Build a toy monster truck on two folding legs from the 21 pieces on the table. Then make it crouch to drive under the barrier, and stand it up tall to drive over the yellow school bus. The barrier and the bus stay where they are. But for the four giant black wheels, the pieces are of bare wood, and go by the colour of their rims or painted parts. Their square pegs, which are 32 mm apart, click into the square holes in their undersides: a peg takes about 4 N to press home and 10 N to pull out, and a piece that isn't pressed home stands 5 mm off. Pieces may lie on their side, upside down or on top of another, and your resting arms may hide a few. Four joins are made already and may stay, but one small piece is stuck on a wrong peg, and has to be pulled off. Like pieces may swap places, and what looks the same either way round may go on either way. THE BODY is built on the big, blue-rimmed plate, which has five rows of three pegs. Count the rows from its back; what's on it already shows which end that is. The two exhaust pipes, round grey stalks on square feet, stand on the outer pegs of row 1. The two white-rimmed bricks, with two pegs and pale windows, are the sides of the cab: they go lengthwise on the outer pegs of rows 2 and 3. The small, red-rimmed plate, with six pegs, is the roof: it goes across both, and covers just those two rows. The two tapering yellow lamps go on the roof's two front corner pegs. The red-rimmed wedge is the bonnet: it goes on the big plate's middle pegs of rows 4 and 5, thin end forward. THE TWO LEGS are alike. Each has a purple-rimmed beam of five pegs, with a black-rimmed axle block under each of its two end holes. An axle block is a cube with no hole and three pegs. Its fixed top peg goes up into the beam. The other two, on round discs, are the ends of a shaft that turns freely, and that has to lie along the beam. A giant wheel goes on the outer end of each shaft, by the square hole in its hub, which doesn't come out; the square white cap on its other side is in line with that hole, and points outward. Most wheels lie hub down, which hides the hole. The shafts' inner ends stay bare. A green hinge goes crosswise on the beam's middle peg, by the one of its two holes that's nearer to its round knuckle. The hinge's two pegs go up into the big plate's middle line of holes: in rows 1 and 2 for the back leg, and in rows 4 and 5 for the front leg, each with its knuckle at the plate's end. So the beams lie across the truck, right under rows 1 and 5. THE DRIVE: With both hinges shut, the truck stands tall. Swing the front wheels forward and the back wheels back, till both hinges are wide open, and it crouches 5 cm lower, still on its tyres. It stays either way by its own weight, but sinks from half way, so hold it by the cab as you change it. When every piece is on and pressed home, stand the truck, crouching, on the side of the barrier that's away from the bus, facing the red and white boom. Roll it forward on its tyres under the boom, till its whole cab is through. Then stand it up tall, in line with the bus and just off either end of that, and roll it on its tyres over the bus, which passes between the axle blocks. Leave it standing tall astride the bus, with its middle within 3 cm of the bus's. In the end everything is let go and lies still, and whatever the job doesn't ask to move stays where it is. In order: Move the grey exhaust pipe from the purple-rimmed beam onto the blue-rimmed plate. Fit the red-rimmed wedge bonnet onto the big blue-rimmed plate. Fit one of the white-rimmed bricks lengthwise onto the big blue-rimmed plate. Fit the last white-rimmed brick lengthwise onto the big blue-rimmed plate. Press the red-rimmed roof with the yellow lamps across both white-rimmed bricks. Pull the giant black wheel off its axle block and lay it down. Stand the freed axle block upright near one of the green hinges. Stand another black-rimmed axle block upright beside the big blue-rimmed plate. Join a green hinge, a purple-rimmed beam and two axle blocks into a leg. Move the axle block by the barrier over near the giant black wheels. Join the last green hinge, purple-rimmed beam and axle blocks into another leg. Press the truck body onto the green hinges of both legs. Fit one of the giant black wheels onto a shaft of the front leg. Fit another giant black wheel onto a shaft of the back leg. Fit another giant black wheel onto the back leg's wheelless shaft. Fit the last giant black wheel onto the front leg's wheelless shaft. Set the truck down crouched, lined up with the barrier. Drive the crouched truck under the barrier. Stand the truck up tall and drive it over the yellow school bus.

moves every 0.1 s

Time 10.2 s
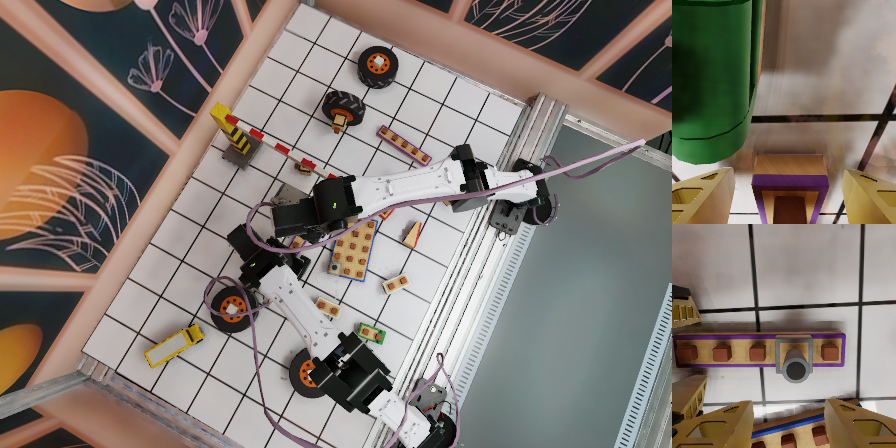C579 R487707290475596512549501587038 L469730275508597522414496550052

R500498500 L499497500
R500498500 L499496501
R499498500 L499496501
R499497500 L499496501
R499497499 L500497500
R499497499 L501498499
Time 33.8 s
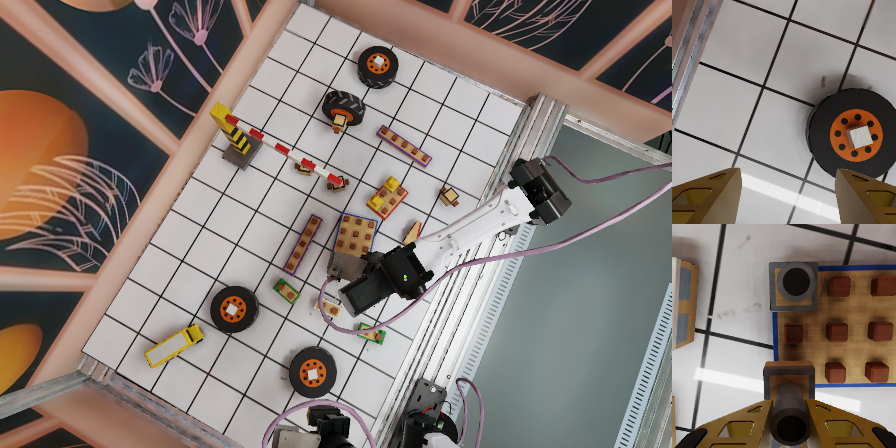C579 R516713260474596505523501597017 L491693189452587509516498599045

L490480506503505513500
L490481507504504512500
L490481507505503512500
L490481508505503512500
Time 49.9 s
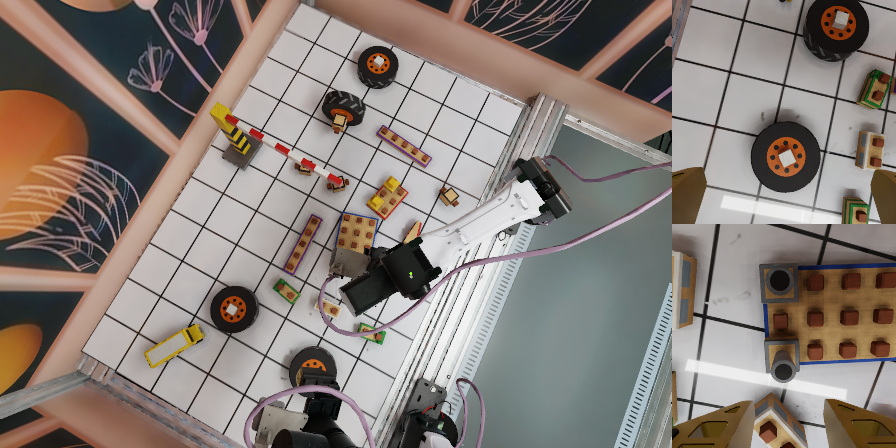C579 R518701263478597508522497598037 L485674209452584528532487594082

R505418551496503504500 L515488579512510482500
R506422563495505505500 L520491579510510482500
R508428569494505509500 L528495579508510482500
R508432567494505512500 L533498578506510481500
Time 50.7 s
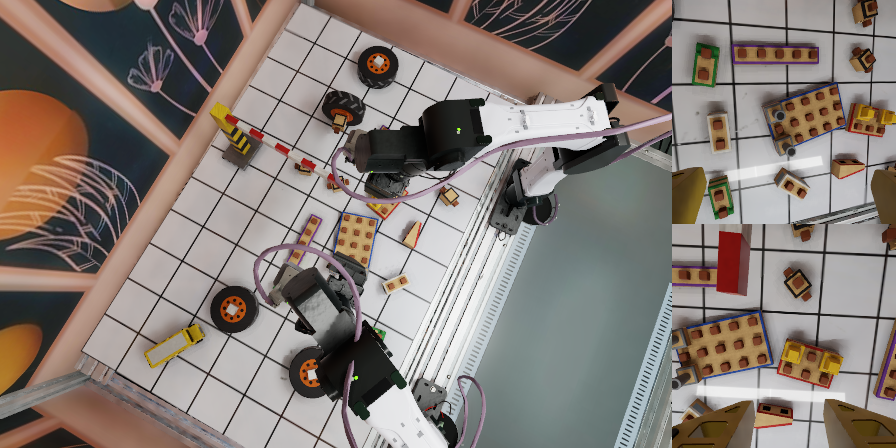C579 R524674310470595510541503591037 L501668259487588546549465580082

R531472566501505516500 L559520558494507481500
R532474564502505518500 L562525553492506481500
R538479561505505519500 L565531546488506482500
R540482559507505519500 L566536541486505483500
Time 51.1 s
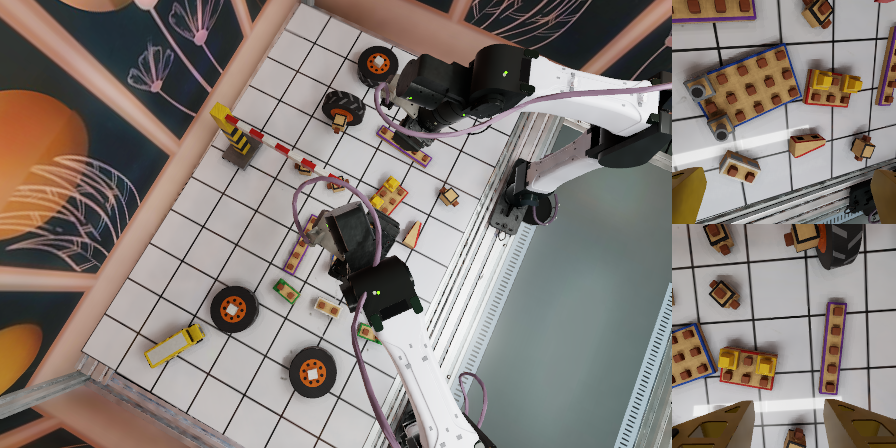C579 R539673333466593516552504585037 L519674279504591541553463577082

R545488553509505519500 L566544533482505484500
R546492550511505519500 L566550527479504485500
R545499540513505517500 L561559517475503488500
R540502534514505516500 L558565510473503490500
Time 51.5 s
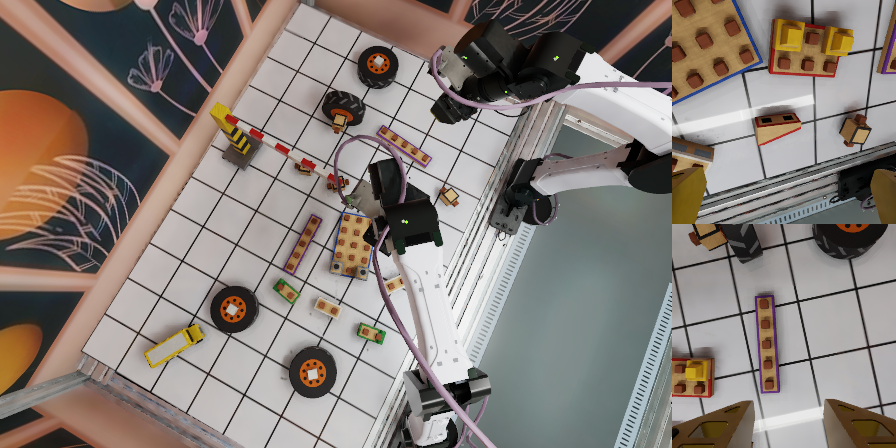C579 R560678349463589527563502578037 L537689292516595526555470578082

R530505525514504515500 L548567498471502492500
R523507521513504514500 L538567491471501494500
R514508513510502511500 L527561487474500496500
R508509507507502509500 L520555487478500497500
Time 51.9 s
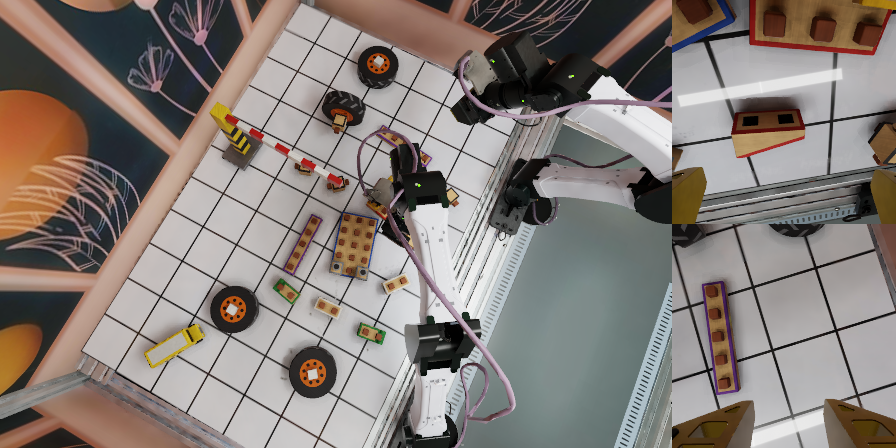C579 R572688353465587534569499572037 L548709296520598505557485581082

R498498505507500509500 L515542485483500497500
R493489505507499509500 L512533483487500498500
R489481506507498510500 L511521483489500498500
R490481506507498510500 L511517485491500498500
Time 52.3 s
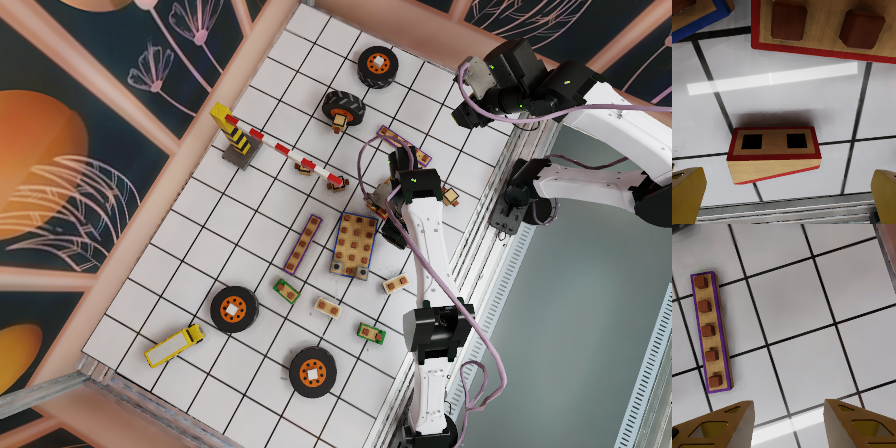C579 R573692353465587535570499572037 L549717295521598498557490582082

R490481506507498510500 L510512488492500498500
R490481505507499510500 L509512488492500498500
R492484504506499508500 L508512487492500498500
R494489503504499506500 L508512488492500498500
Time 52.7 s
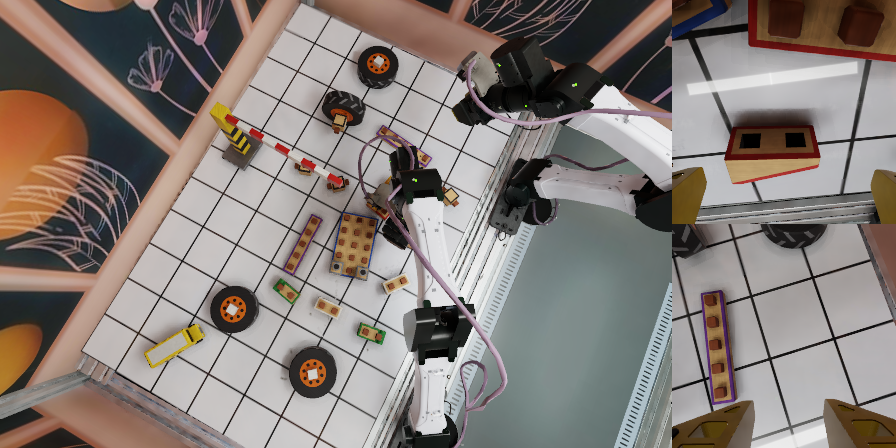C579 R572688354459583539569500572037 L550717295521598497557490582082

R496495501501499503500 L508511488493500498500
R498498501 L507510488493500498500
L504506489494500498500
L501502494497500499500
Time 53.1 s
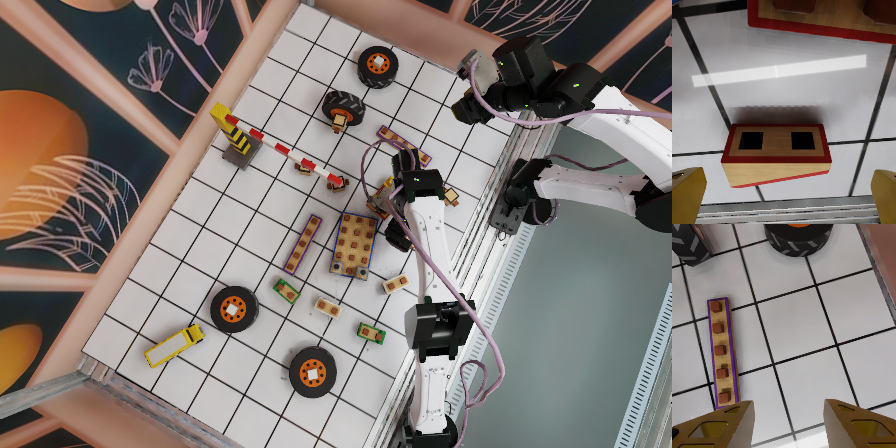C579 R571687354457582539568501573037 L552720293522597492557494582082

L500500496
L499499498
L499499499
L499497500
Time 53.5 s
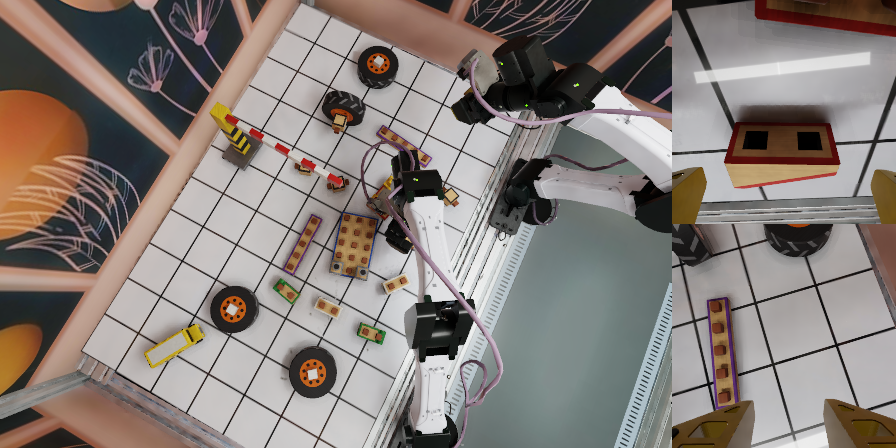C579 R571687354457582539568501573037 L552721292522597491557495582082

L499497500
L499497500
L500497501
L500497501
L500497502
L499497502
L500496502
L500496502
L500497502
L499497502
L500497502
L500504503502501501500
L500510504503501501500
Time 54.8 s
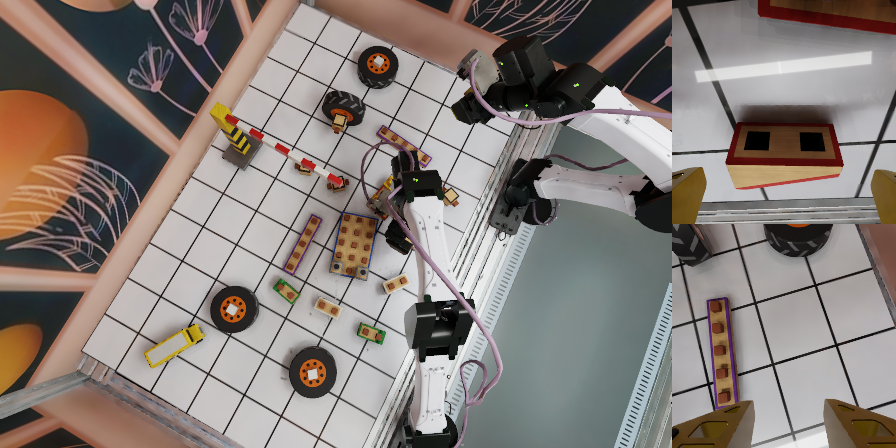C579 R571687354457582539568501573037 L552722291523597490557495582082

L500515503503501501500
L501516502503501501500
L501510504504501501500
L502504504504501501500
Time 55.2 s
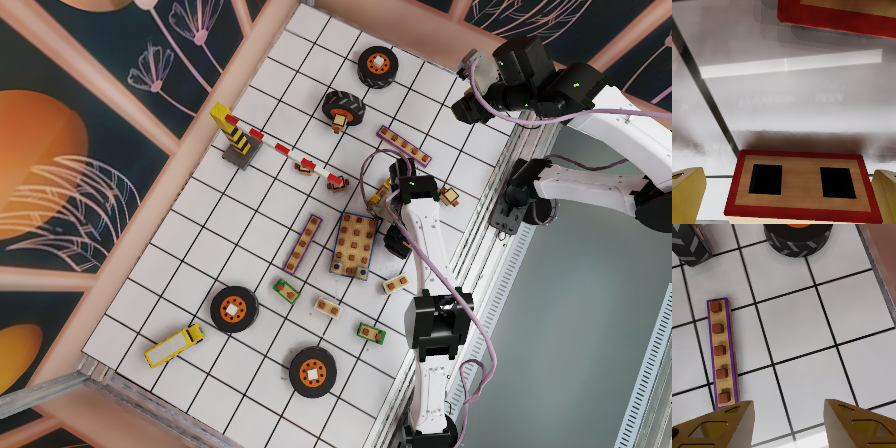C579 R571687354457582539568501573037 L552728289523596486557498582082

L502499506505501501500
L501496506505501501500
L501495506505501501500
L500494507505501501500
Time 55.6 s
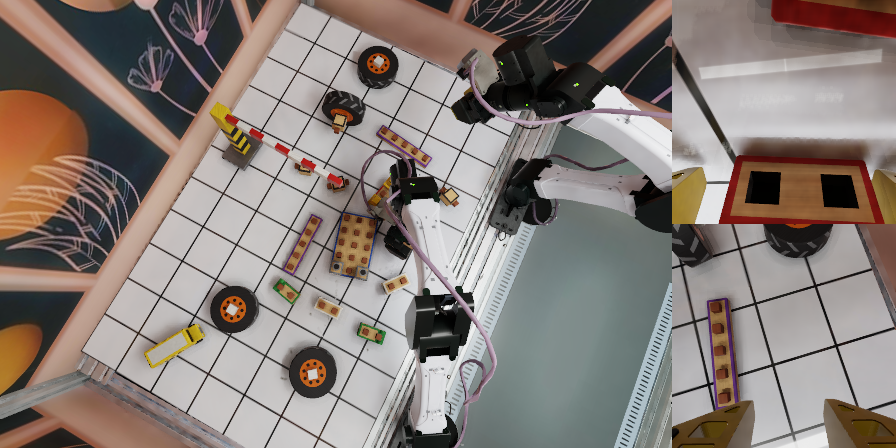C579 R571687354457582539568501573037 L552729289523596487557498582082

L500494507505501501500
L500494506505500501500
L500495505504500501500
L500496503
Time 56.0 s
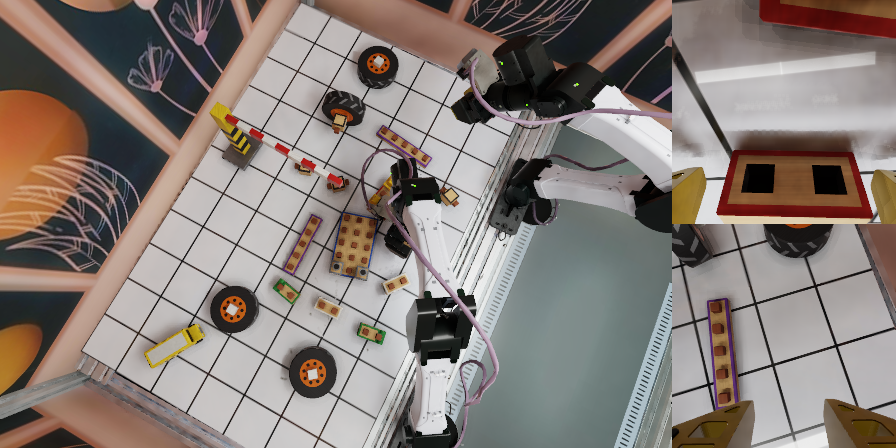C579 R571687354457582539568501573037 L552727290522597490557495582082

L500499503
hold
hold
hold
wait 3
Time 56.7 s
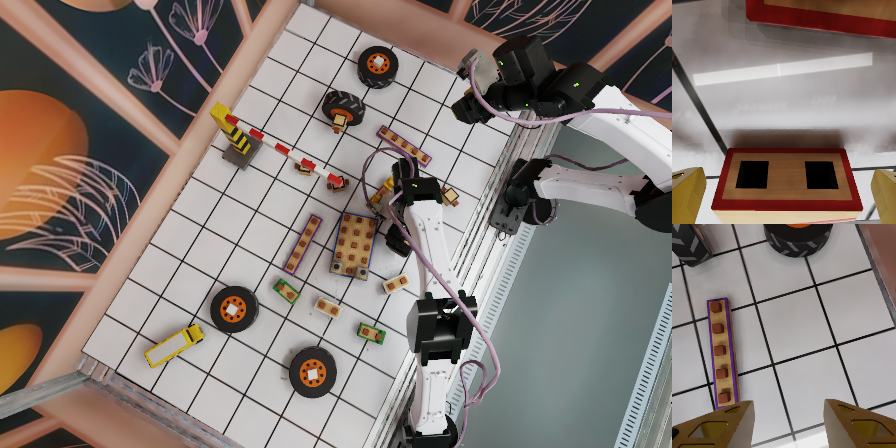C579 R571687354457582539568501573037 L553727290522597491557494582082

L499501500500500501467
L500501500500500500467
L500501500500500500482
L500501500499500500488
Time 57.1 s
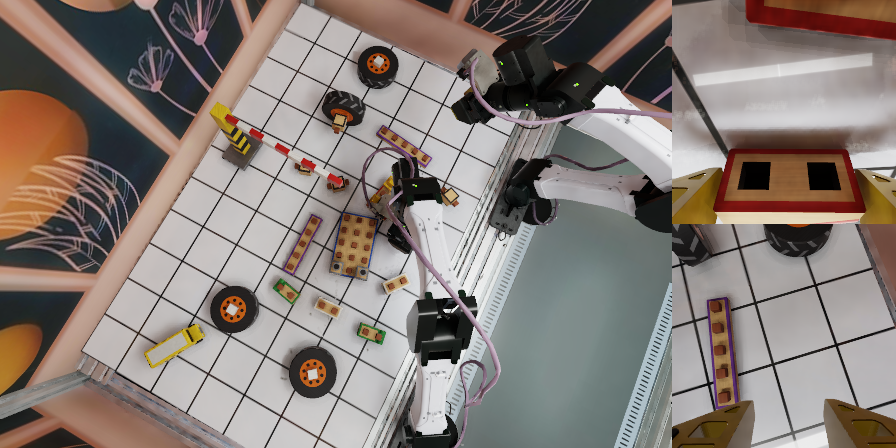C579 R571687354457582539568501573037 L553727290522597491557494582063

L500501500500500500488
L500501500500500500488
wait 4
R487498504509491499516 L501483499501499499490
R474496507518481499516 L501465498502499498490
R459498504526471498509 L500440507511497498490
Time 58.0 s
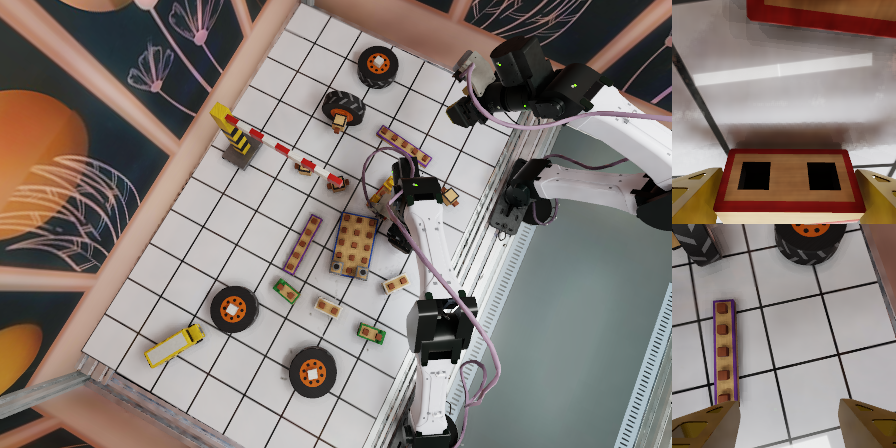C579 R567686354453579539560496580053 L553725291522597492557494582063

R450502499530464497500 L499418516521495497490
R448509490532461496500 L496402513526491495490
R447509486534461497500 L495397508527488493490
R449507480535461499500 L486405498523480489490
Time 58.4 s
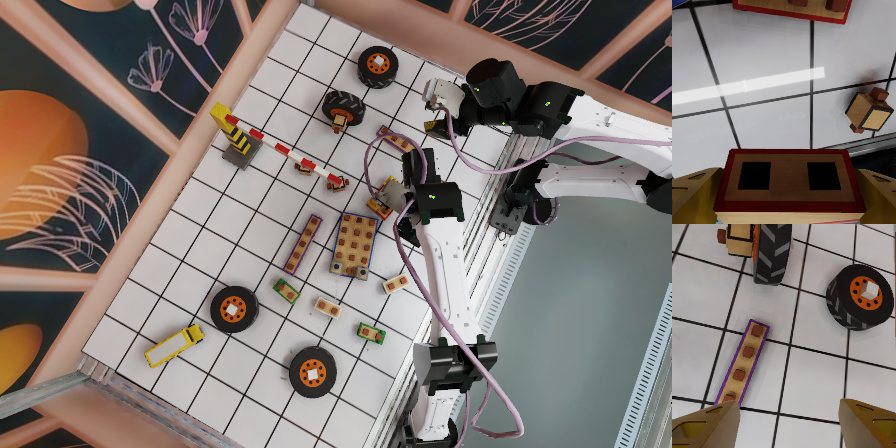C579 R553690348440572536522471593053 L552695294523596518552472581063

R449504475536462501500 L478417491518474485490
R453503469537463503500 L468439485509465479490
R455502464537463505500 L462455484503460475490
R461500459538464507500 L457476489499458472490
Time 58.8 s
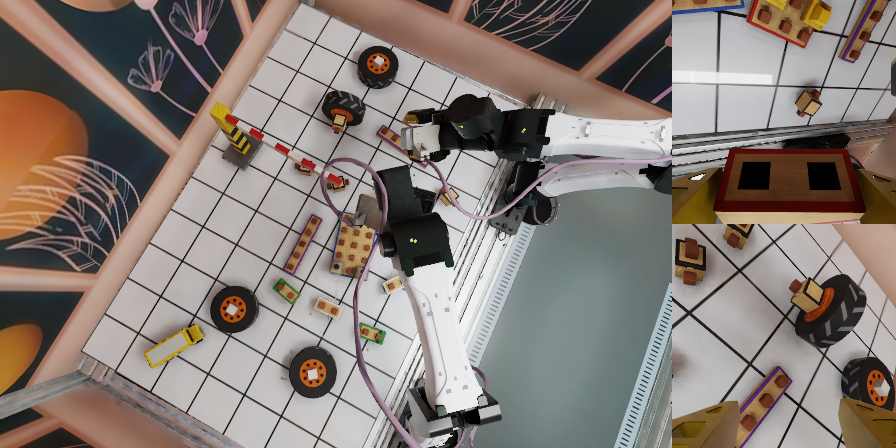C579 R541694335427562527483444581053 L538674289527588538516457589063

R464498456538465509500 L455489495497458470490
R470496450538466511500 L454507500498460470490
R474495447538467513500 L452518505500462472490
R480493444538468516500 L460535506502470478490
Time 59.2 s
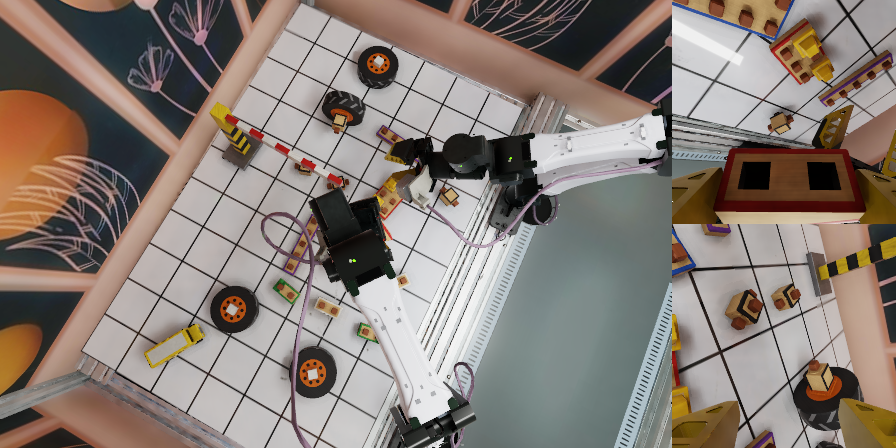C579 R533697318415551513460421545053 L519680286531585543467467588063

R485491442538468518500 L467542507505478484490
R492489441536470520500 L482543506506487490490
R498487439535471522500 L490537505507493495490
R503487442531473523500 L497526501506496497490
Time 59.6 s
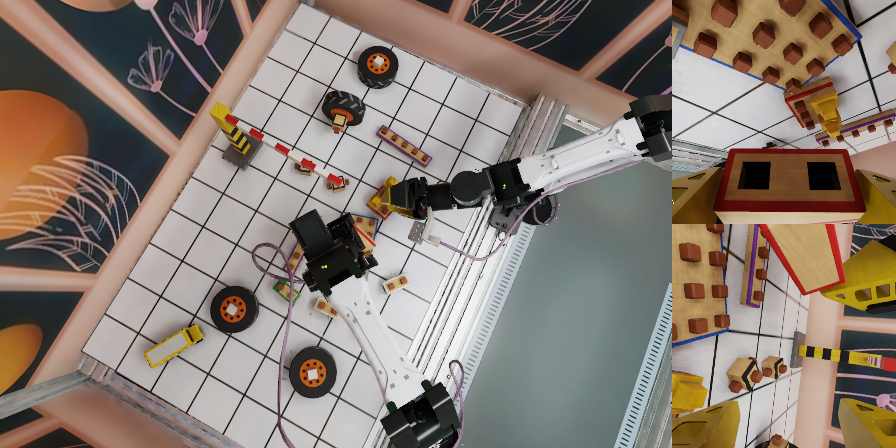C579 R532699297408538494462408500053 L513700283533584543451476584063

R507488445528475524500 L501519497504498497490
R505490453522479522500 L500505499505498498490
R503493457517482519500 L498495502506499499490
R495500474509490512500 L497490505507499499490
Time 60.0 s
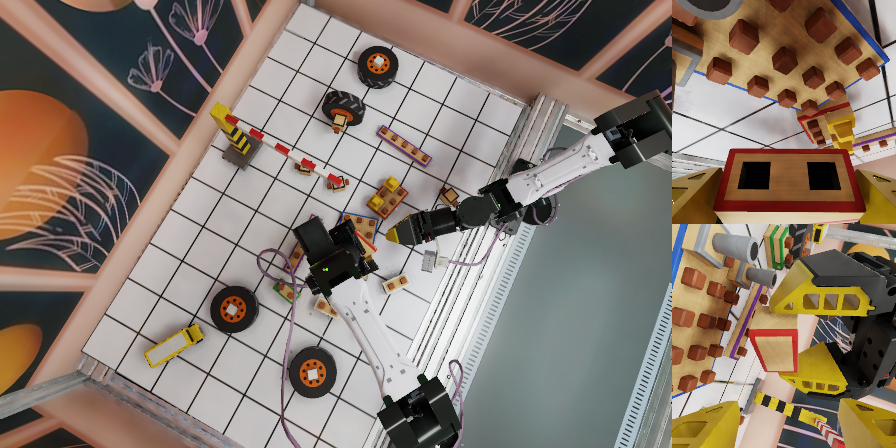C579 R532702282407530478477407470053 L514705282534584542450478584063

R490507487504496506500 L497489504506499499490
R492503496501500504500 L498490503505499498490
R494493498498501505500 L498491502505499498490
R496483497497501508500 L498492502504499498490
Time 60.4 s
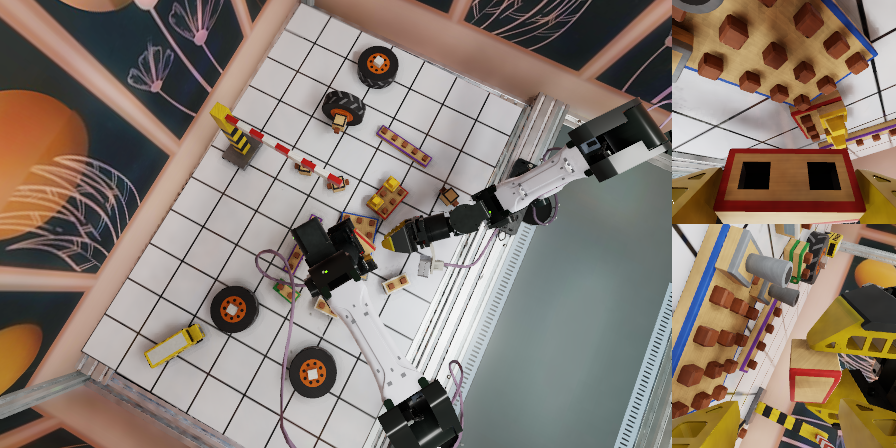C579 R531707280408533477476409465053 L513703282534583545450475583063

R496483498496501508500 L500495502503499499490
R497485499497501507500 L501498501
R498487499497500506500
R498490499498500505500
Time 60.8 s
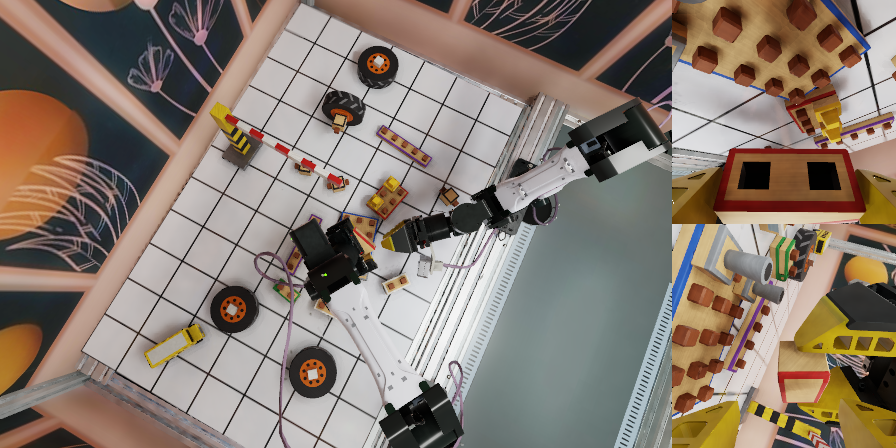C579 R530705280407529477479408466053 L513702282534581547449474582063

R499493499498500503500
R500497500
hold
R501502500
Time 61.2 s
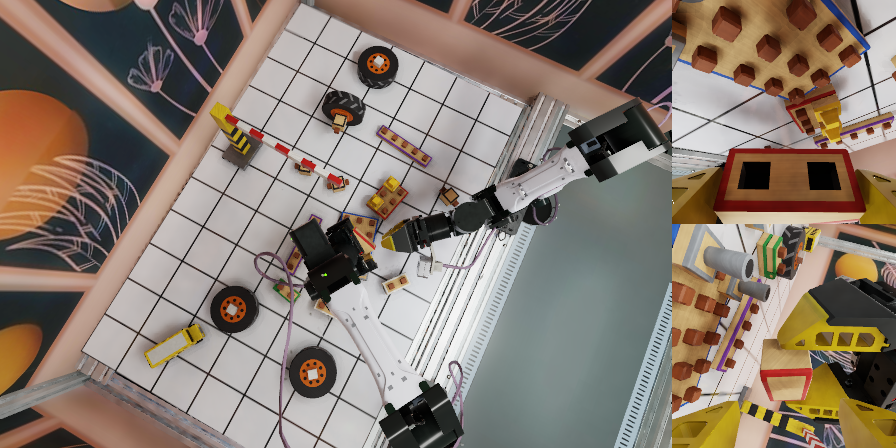C579 R530702280406526476483407468053 L513702283534581547449474582063

R501503501
R502503501
R502503501
R502503500
R501503501
R501503501
R501503501
R501503501
R501503501
R501503501
R501503500
R501503500
R501503500
R501503501
R493503499
R485504498500498499500
R480504497
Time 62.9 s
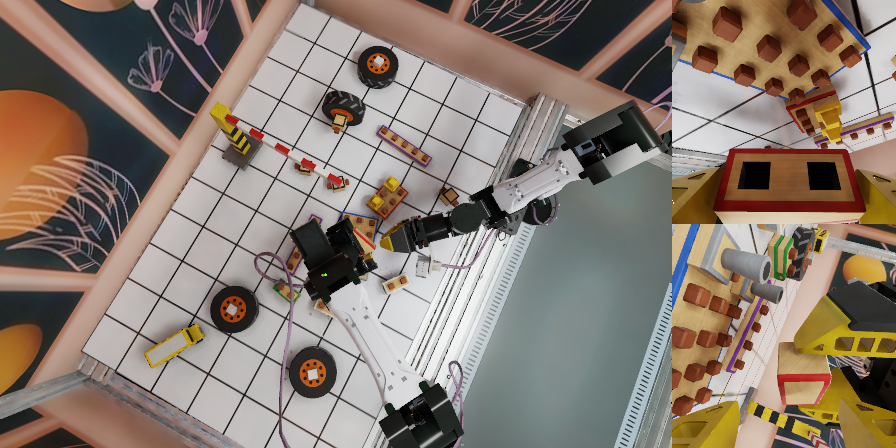C579 R529706280407529477479408467053 L513702282534581547449474582063

R475496496
R477489492498498504500
R480487491498498505500
R484486491498498505500
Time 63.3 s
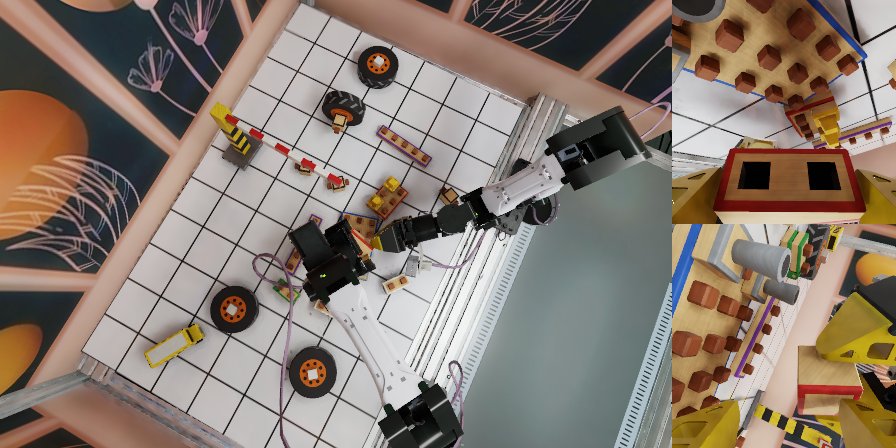C579 R525709281408532478476409466053 L511703282532582547448474582063

R487484492498498506500 L502498501
R489484493498498506500 L504498502
R489484493498498506500 L505498502501502498490
R489484493498498506500 L505498502501502498490
R489484493498498506500 L504498502
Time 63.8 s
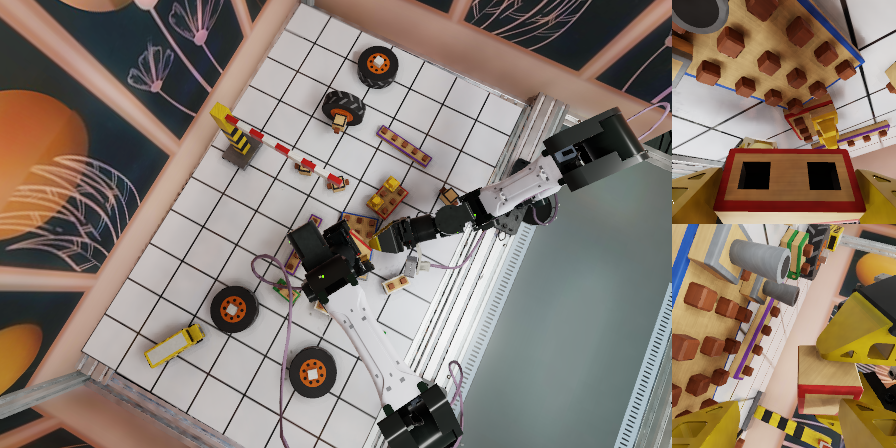C579 R524709280408532478476409466053 L511703282531583547448474581063

R490484494498498506500 L505498502
R492484494498498505500 L506498503501502498490
R493485494498497505500 L507497504501502498490
R494485494498497505500 L507498504501502498490
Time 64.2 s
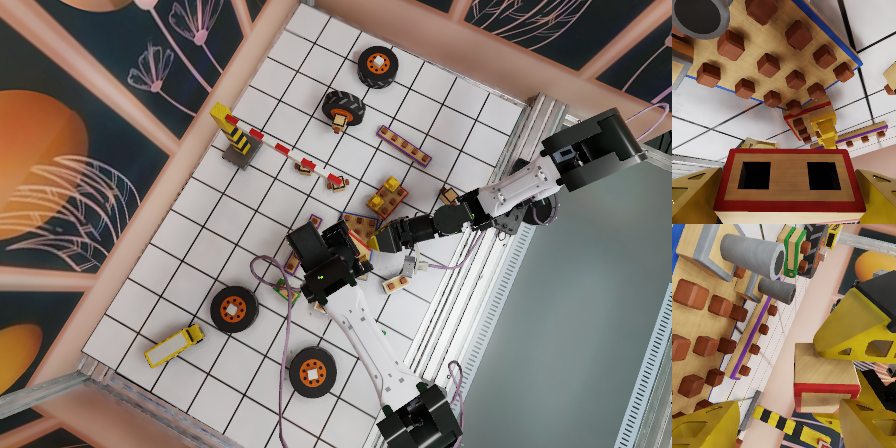C579 R523708281407531479477409467053 L510703281531583547448474581063

R495486493499497505500 L507497504501502498490
R496487493499497504500 L506497504501502498490
R496488493499497504465 L506498504501502498490
R496489494499497504465 L506497504
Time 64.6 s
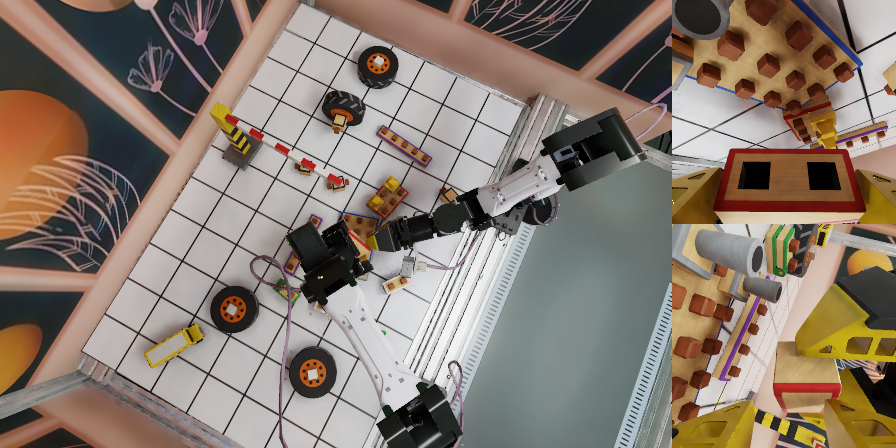C579 R522706280407529478479408468038 L510703281531583547448474581063

R499494496500498502481 L506497504502502498490
R502503499 L507497504502502498490
R502503499 L507497504502502498490
R502503499 L506497504502502498490
R502503499 L506497504502502498490
R502503499 L506497504502502498490
R502503499 L506497504502502498490
R502503499 L506497504502502498490
R502503499 L506497504502502498490
R502503499 L506497504502502498490
R502503499 L506497504502502498490
R502503499 L506497504502502498490
R506501500 L506497504502502498490
R509499500500500500500 L506497504502502498490
R509500501500500500531 L506497504502502498490
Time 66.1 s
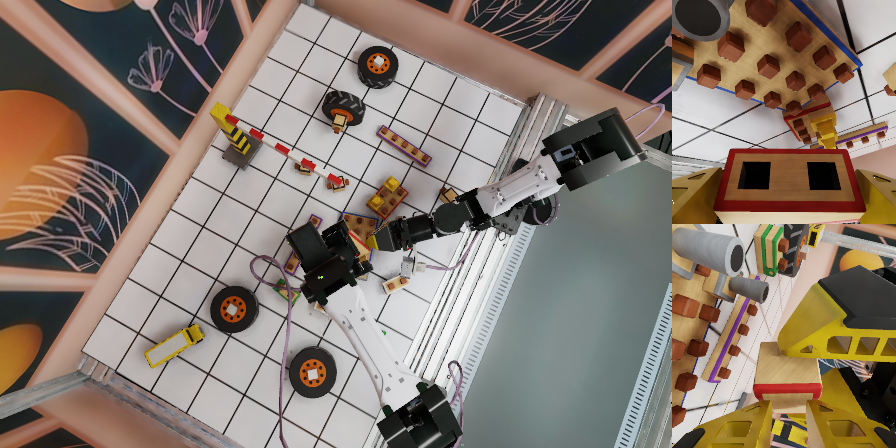C579 R521705280406526477482407468026 L510703281531583547448474581063

R509500501500500499531 L506497504502502498490
R508498499500500500517 L505498504
R508498500 L494501500
R507500501 L485503497498497504490
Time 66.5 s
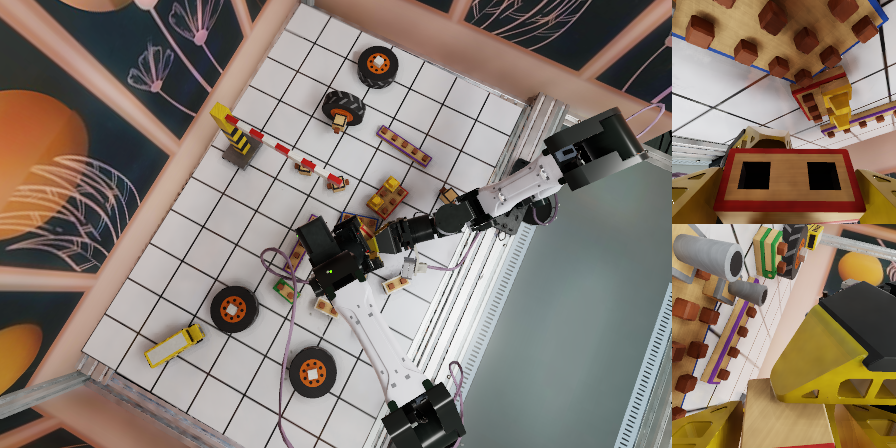C579 R522704279406526476482407468049 L517701284539579547451474583063

R507501503 L484504496498496504490
R506503503 L485504497498497504490
R506506504 L490505497498498504490
R505507504 L495504498498499503490
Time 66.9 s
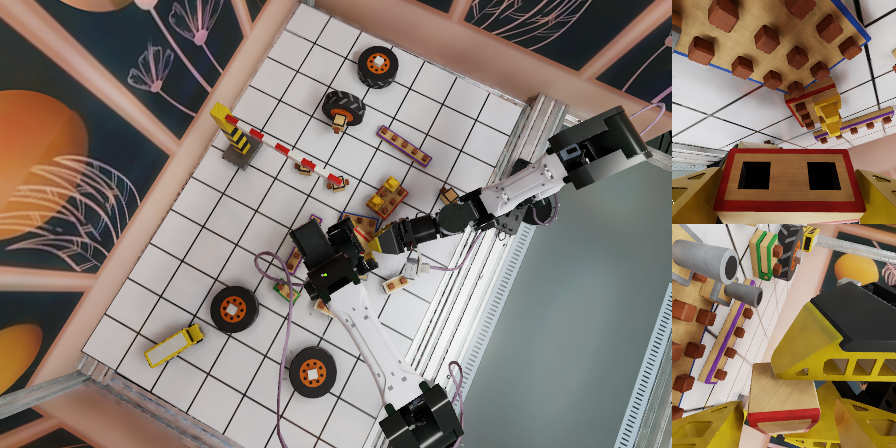C579 R523703279406525475483407469049 L513702283535580548449473582063

R502505503 L498504499
R501503503 L499503499
R500503502
R500503502
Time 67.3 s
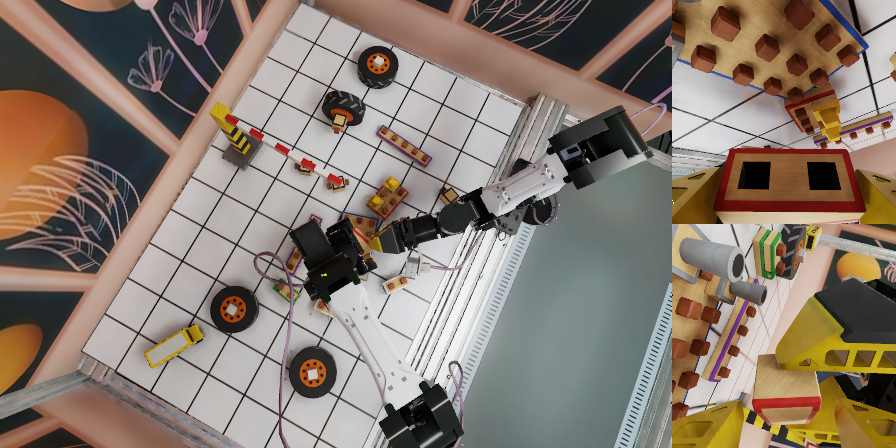C579 R523704279406526476483407468049 L513702283534581547449473582063

R500503501
R500502501
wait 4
R498500500501499500500
R495501500
R493501500502499500500
R491500500
R491501499503498500500
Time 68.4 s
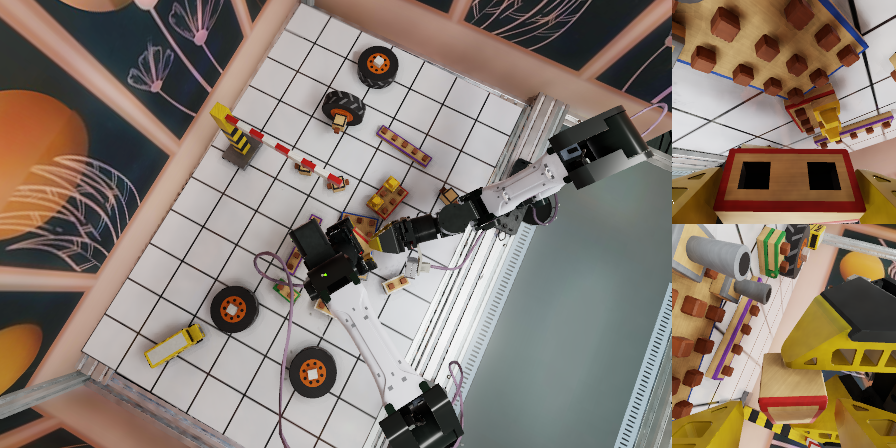C579 R523704279406527477482407468049 L513702283534581547449473582063

R490500498
R490500498
R490499497
R491499497
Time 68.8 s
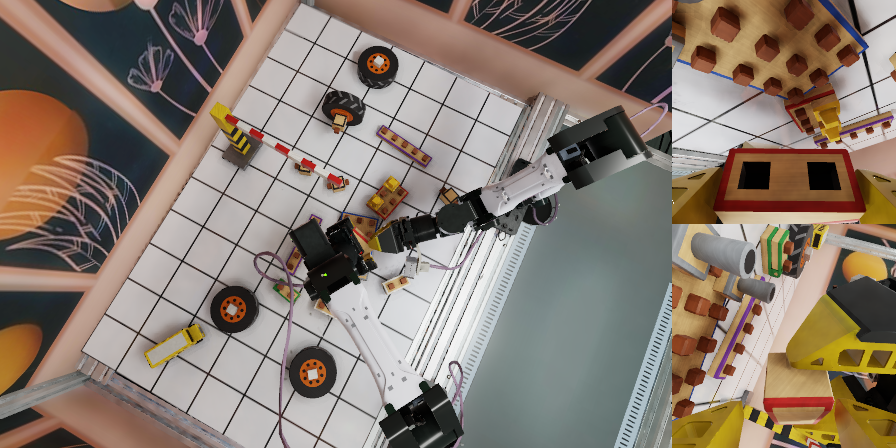C579 R523705280407527477481408467049 L513702283534581547449473582063

R491498497
R491498497
R493498497
R496499497
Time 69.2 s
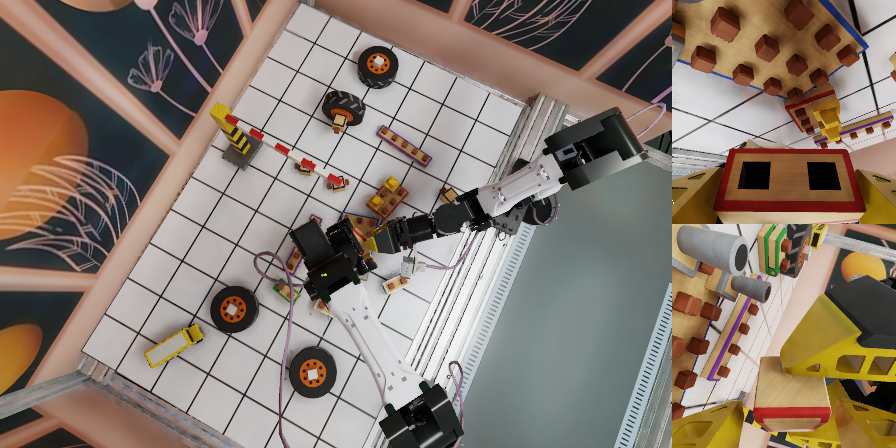C579 R521704279407527477482408466049 L513702283534581547449473582063

R499500498
hold
hold
hold
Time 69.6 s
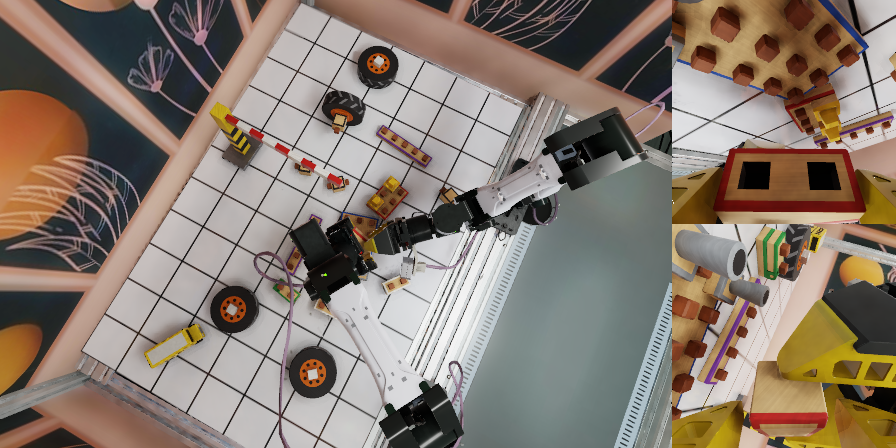C579 R521704279407527476483408465049 L513702283534581547449473582063

hold
R500501501499501500469
R500501501499501500469
R500500501499501500483
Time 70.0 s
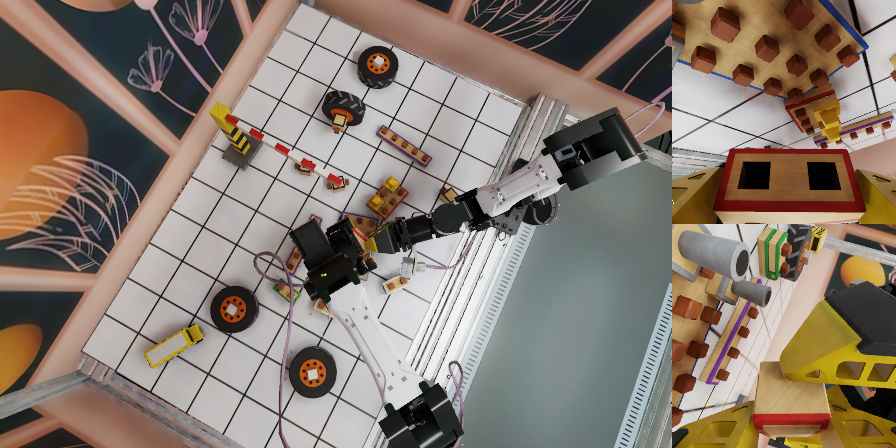C579 R521704279407527476482408465031 L513702283534581547449473582063

R500499500499501500489
R500499500499501500489
R500499501499501500489
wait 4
L500500500500500500517
L499499500500500500517
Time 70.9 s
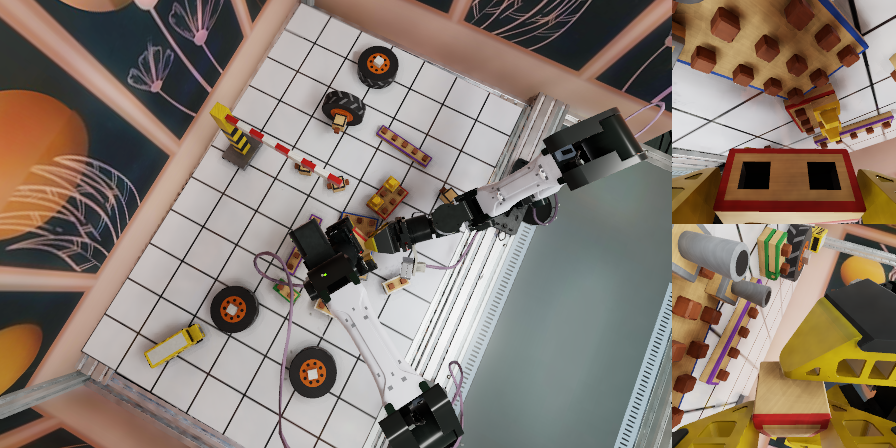C579 R521705279407527476482408466031 L513702283534581547449473582072

L499500500500500500513
L498500500
L495489488498502500500
L492478476496504501500
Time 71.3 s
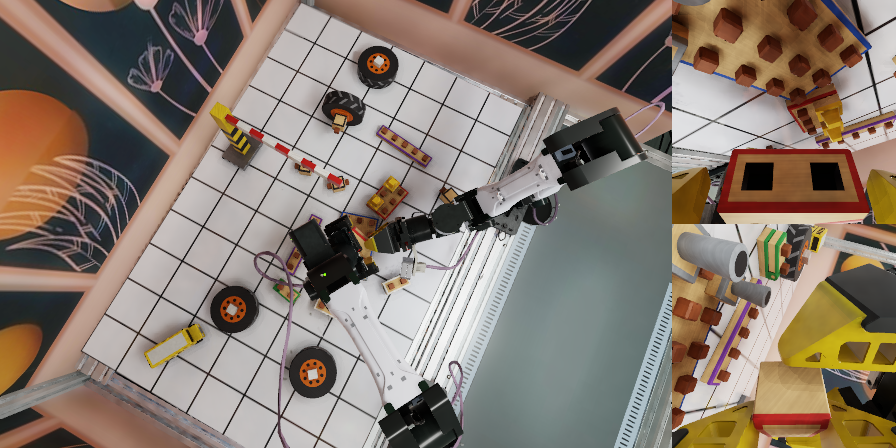C579 R521705279407527476482408466031 L513702281535582546450475583078

R500504501502501493490 L476466464499506508500
R499509502503502485490 L462457458503507516500
R493505501501505478490 L451456448507509527500
R488499501499507474490 L446452443510511536500
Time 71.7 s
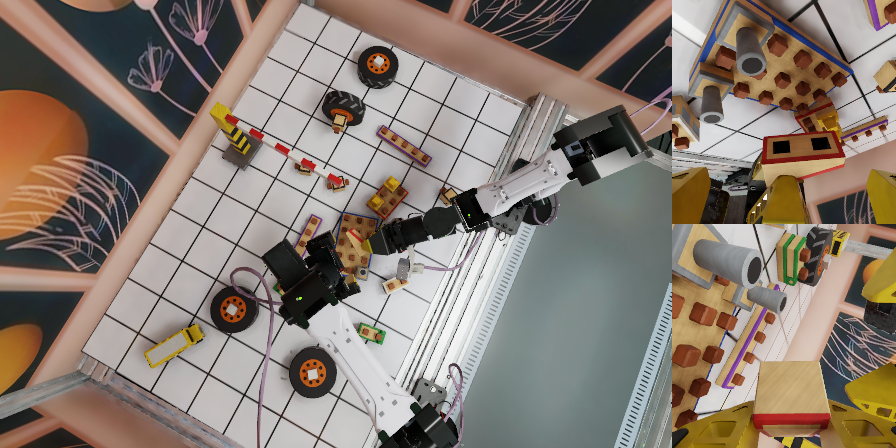C579 R518705278411539478469411466031 L501695270527584547457467584078

R486502503499510470490 L449455434508513542500
R489511506499513465490 L455467427503513543500
R496522512500516460490 L460479422497514543500
R501533514501518457490 L462483420493514544500
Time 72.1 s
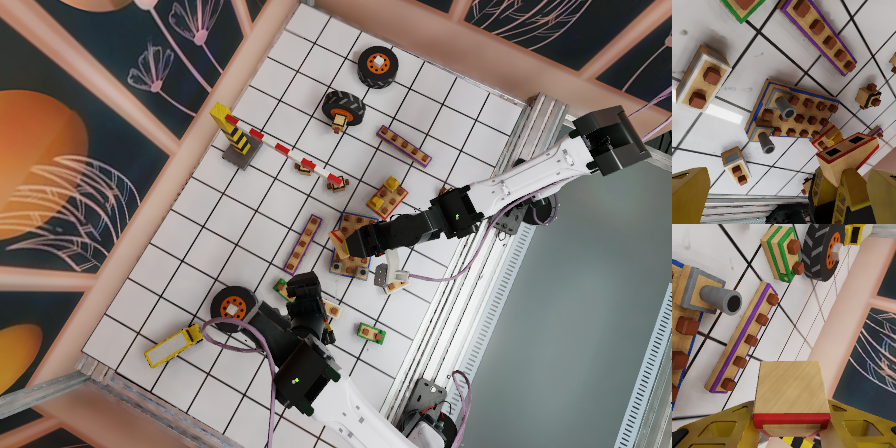C579 R508698276421559484446420475031 L490686247502587550479452585078

R511542519504520453490 L465485419489514545500
R518542521505522452490 L469484417486514546500
R526537525507524452490 L476487416481513545500
R533532527508525453490 L480488416478512543500
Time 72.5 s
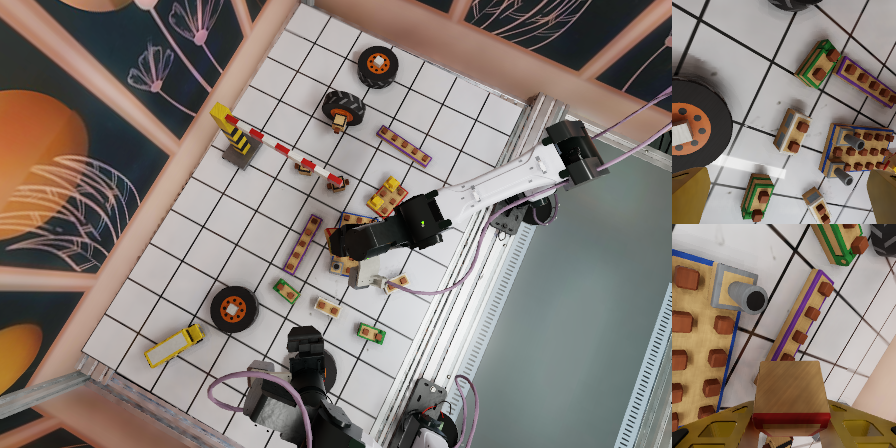C579 R505702277443582496419443486031 L486685225479588542502457590078

R541527530510526454490 L486491422475510538500
R548523532512526454490 L489492427474508534500
R549520532513525457490 L492493437475506529500
R548517530513524460490 L495493444477504525500
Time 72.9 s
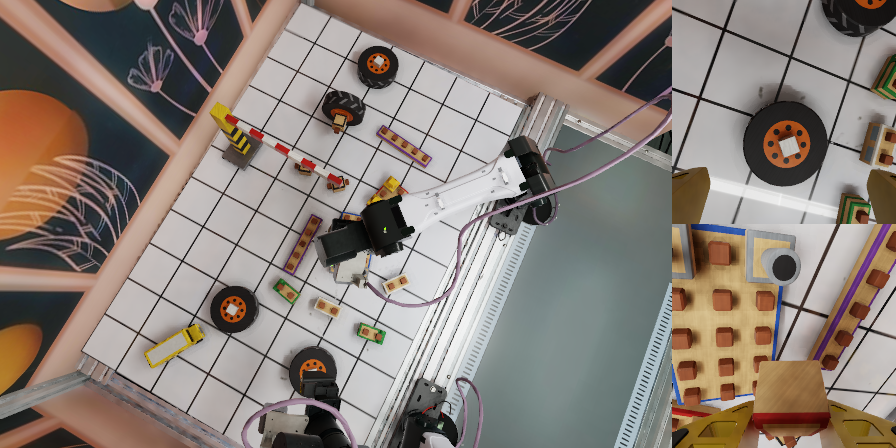C579 R507705282477597511403476509031 L488689201457587525520481596078

R542523526512520467490 L497493457482502520500
R536528521511516472490 L499494466487499515500
R530532516508509479490 L496492478492499512500
R521533511506503486490 L494490486494498510500
